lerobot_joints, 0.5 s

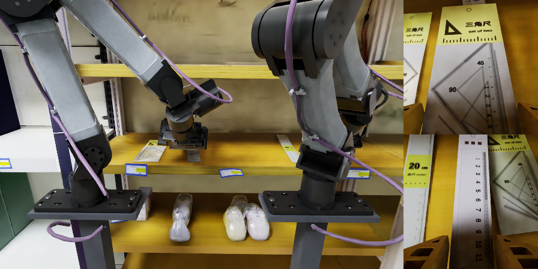R joints -48 49 13 -14 -28 -35, 204 -341 43, 72 -10 -69, -8 -99 6, 34. L joints -64 76 29 -19 -44 -51, 210 54 55, 75 3 -66, -3 -100 -7, 73. Camera -414 -8 282, 95 2 -31, 2 -100 0
{"right_j1.pos": -47.9, "right_j2.pos": 49.3, "right_j3.pos": 12.5, "right_j4.pos": -14.3, "right_j5.pos": -27.6, "right_j6.pos": -34.5, "right_grip.pos": 37, "left_j1.pos": -64.2, "left_j2.pos": 76.3, "left_j3.pos": 29.4, "left_j4.pos": -18.6, "left_j5.pos": -43.5, "left_j6.pos": -50.9, "left_grip.pos": 79}

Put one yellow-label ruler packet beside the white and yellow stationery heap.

{"right_j1.pos": -55.5, "right_j2.pos": 73.4, "right_j3.pos": 22.5, "right_j4.pos": -0.5, "right_j5.pos": -39.9, "right_j6.pos": -47.6, "right_grip.pos": 33, "left_j1.pos": -71.9, "left_j2.pos": 96.1, "left_j3.pos": 49.7, "left_j4.pos": -23.7, "left_j5.pos": -50.2, "left_j6.pos": -62.8, "left_grip.pos": 75}
